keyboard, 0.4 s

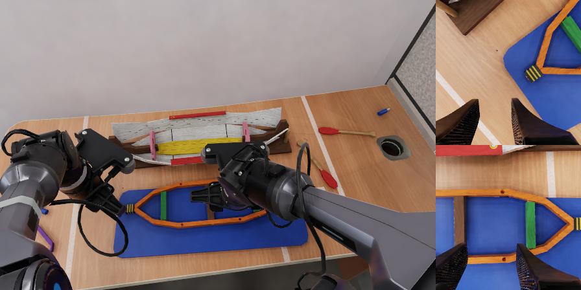R 34 574 257, -1 96 28, 100 -1 5, 49. L -241 565 259, -5 98 18, 85 13 -51, 32. Camera 646, 0 83 56, 100 0 0

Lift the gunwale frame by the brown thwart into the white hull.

R> a28 f13 s6 q2 L> a25 r20 s1 i7 q28 l4
